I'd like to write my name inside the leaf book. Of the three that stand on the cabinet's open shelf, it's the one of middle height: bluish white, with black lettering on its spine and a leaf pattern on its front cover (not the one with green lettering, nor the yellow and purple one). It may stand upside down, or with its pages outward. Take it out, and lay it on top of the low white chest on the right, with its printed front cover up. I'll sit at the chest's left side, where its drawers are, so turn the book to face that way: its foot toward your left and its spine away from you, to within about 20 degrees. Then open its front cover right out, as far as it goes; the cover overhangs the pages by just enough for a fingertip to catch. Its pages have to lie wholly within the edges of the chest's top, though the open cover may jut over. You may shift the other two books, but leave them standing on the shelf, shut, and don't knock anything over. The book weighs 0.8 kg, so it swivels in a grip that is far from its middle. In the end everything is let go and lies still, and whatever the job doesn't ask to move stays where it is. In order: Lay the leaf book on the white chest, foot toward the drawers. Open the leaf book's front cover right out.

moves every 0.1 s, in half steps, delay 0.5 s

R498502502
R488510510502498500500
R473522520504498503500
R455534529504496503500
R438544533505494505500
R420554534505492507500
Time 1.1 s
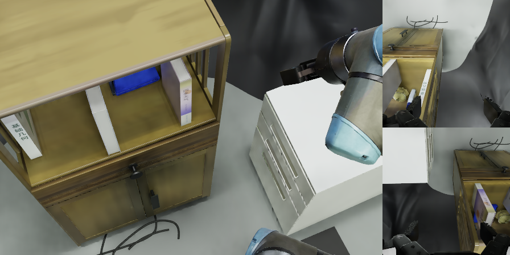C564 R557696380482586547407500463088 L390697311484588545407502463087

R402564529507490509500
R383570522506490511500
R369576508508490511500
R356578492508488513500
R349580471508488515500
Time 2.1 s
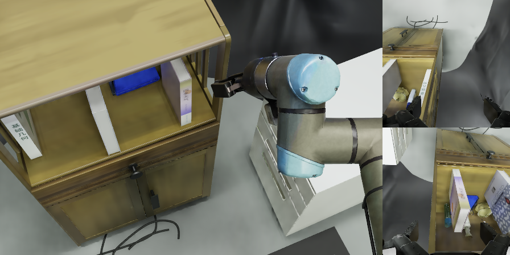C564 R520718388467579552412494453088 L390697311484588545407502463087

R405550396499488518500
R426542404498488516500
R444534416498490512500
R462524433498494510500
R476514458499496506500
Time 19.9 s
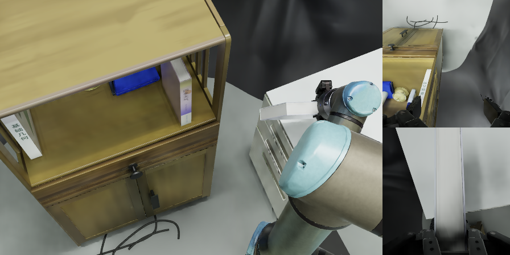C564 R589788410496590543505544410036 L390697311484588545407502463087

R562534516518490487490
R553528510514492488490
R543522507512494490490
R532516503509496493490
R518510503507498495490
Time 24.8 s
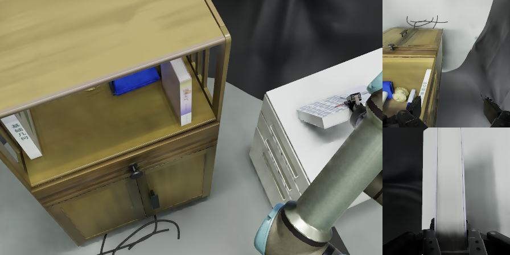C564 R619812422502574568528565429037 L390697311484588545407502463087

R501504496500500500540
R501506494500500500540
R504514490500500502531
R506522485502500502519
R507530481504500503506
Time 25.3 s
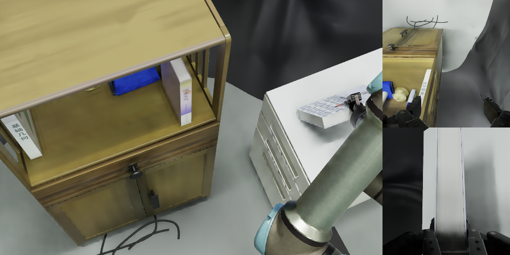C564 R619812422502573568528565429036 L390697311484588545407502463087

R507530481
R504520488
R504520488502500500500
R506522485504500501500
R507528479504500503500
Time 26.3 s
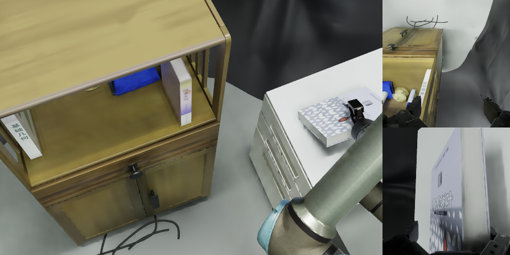C564 R621819417501571571527568432088 L390697311484588545407502463087

R507528481
R507524483504500503500
R507514483
R507506481
R507500479
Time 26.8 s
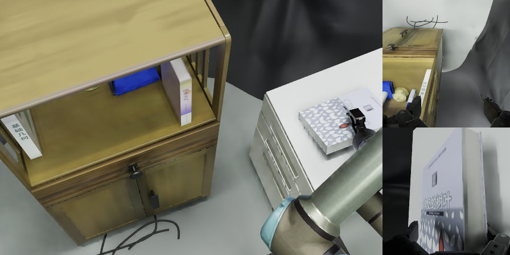C564 R623824413500569573527570434088 L390697311484588545407502463087

R507502479
R505502481
R504502484
R504502486
R504502486
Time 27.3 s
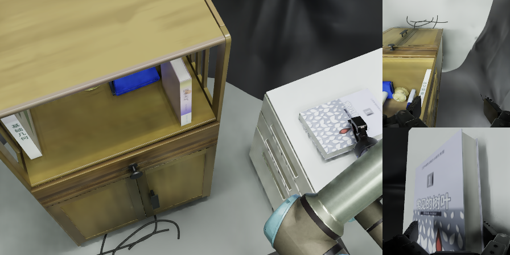C564 R624828409499567574526571435088 L390697311484588545407502463087

R502502486
R502502488
R502504490
R504504490
R502504490
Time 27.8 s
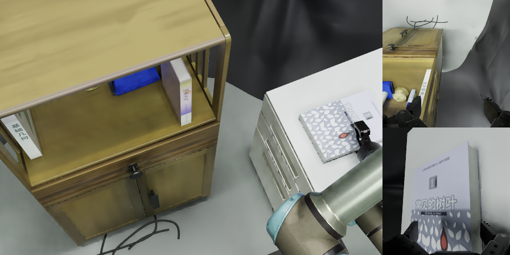C564 R626827406500567574526571435088 L390697311484588545407502463087

R501502492
R501502492
R501502492
R501502492
R501502496
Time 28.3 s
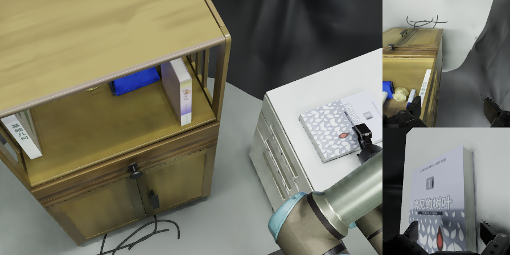C564 R627827404500567574526571435088 L390697311484588545407502463087

R500496498
R498490498
R500490498
R500496498
hold
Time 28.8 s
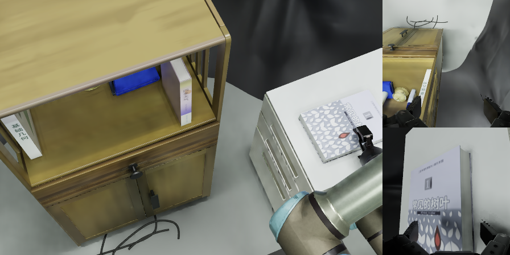C564 R627827402500567574526571435088 L390697311484588545407502463087

hold
hold
R504506501495492507491
R506510503492482515491
R511512506490472523480
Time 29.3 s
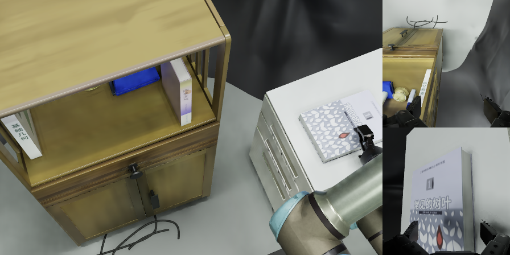C564 R627826402499567574526571435088 L390697311484588545407502463087

R512514504490470527488
R509510509491478519485
R502506512494486511495
R495504517497496504494
R493502519
R491494517500500500495
R494490513
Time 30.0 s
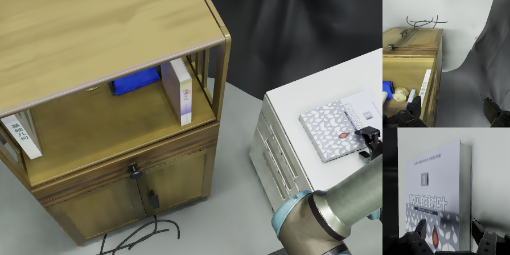C564 R629829403478571567526571434068 L390697311484588545407502463087

R497476506500500500494
R497468504
R497454504500500500493
R497448508
R491434519496500497487
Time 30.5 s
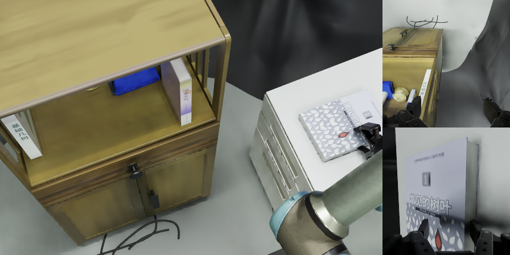C564 R628829406473571565526570434060 L390697311484588545407502463087

R485428530492500497491
R482428538479500491484
R484434540470500487491
R483440542462500484486
R483446544460500484493
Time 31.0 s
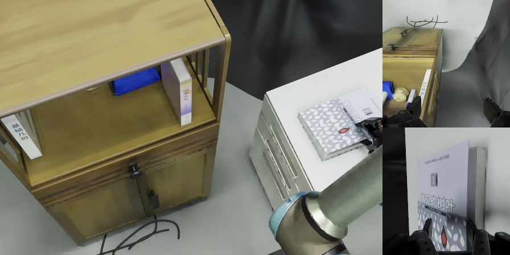C564 R628820408474571565526570434051 L390697311484588545407502463087

R480450554458500483490
R475452559458500483500
R478466551468500487494
R484480538477500490500
R488492528485500494500
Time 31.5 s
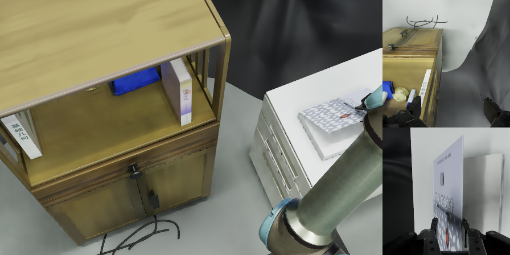C564 R624806415479583552531556423035 L390697311484588545407502463087

R488492528485500494500
R488492526485500494500
R491494521486500496500
R488496522488500496500
R488498524488500496500
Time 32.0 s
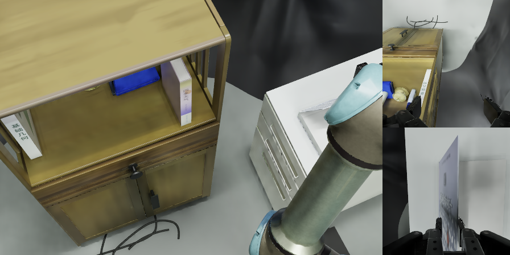C564 R620797426490596526536528411023 L390697311484588545407502463087

R487498530487498494500
R487500530485498494500
R487500530485500494500
R485500530486500496500
R491500521490500496500
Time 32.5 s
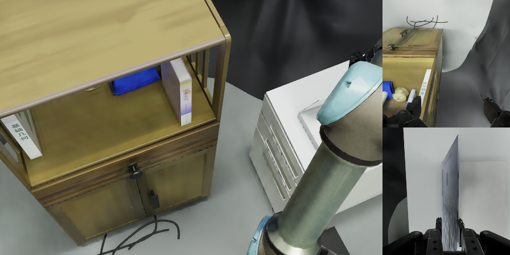C564 R618795432493599516537517409023 L390697311484588545407502463087

R489504521490500496500
R490506523490500496500
R487508530488500496500
R487508530488500496500
R485508530489500494500
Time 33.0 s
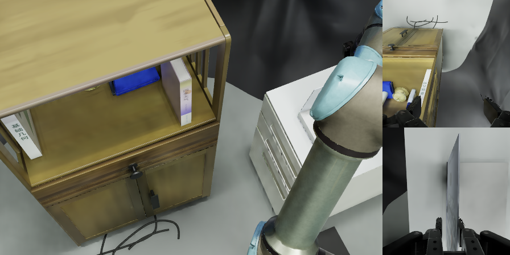C564 R615794439498600505538506408023 L390697311484588545407502463087

R485508530488500496500
R488508528488500496500
R490508523492500497500
R491510521492500497510
R489514521492500497510
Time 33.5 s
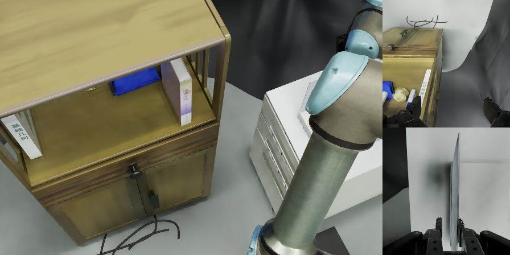C564 R613795444500600498538498407023 L390697311484588545407502463087

R488518526490500496510
R488520526490500496500
R488518526490500496500
R488518526490500496500
R488518526490500496500
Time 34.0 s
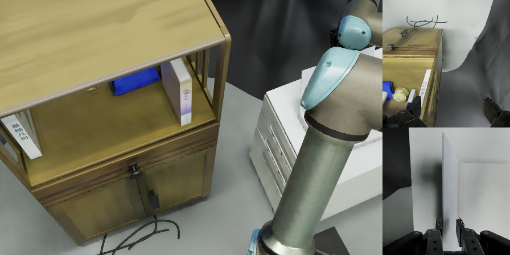C564 R610796450504599491537490408028 L390697311484588545407502463087

R488518524492500497500
R491522521492500497514
R491526517492500497514
R493530517490500496514
R492530515490500496500
